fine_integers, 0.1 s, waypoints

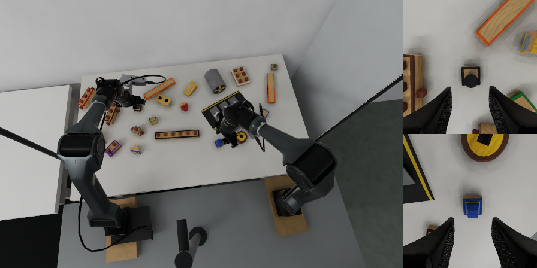R 263 -101 72, -5 21 -98, -96 -29 -1, 49. L 450 259 69, 23 -5 -97, -23 -97 -1, 49. Camera -46 -5 908, 37 -2 -93, -9 -100 -2
26282,-10094,7158,-24086,17800,2519,4873,44960,25940,6913,30776,-3662,3673,4860

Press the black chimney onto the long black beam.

26350,-10169,7248,-24212,17827,2504,4876,45369,25698,7176,30708,-3500,4029,4878
